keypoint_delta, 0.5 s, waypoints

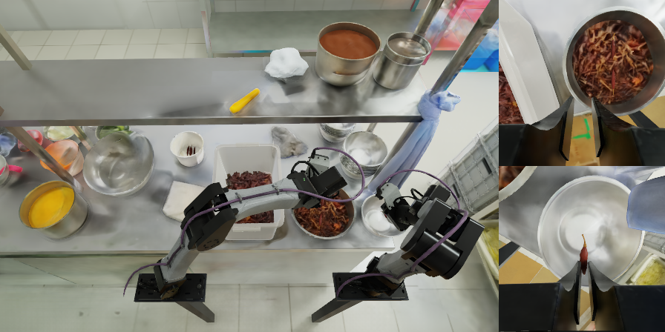R 473 966 396, -19 84 50, 76 -20 62, 9. L 172 864 433, 18 77 61, 96 1 -29, 23. Camera 1087, -1 84 54, 100 2 0

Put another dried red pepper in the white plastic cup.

R500500500503499503496501497 L576601500504519468497520476
